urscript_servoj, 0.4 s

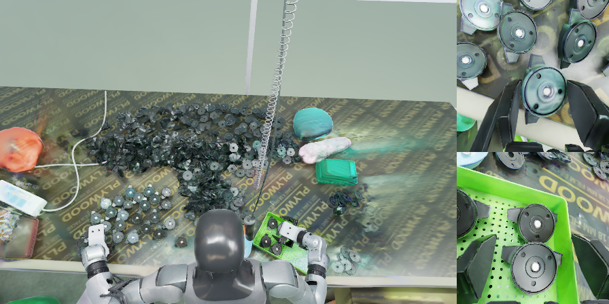R joints -1 -31 -16 12 -5 -25 63, 234 -214 38, 56 61 -56, 83 -46 33, 70. L joints 13 72 27 16 -52 56 -23, 164 440 41, 38 13 -92, 23 -97 -4, 41. Camera -143 1 1114, 57 -2 -82, -2 -100 1
servoj([-0.0211, -0.5486, -0.2815, 0.2082, -0.0854, -0.4278, 1.0971]) # right
rq_move(35) # right
servoj([0.2298, 1.2631, 0.4730, 0.2820, -0.9071, 0.9710, -0.3929]) # left
rq_move(126) # left

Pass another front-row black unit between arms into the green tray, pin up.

servoj([0.0485, -0.6055, -0.3515, 0.0265, 0.0112, -0.3089, 1.1608]) # right
rq_move(38) # right
servoj([-0.1119, 1.1671, 0.4721, -0.0229, -1.1746, 1.2231, -0.0563]) # left
rq_move(255) # left
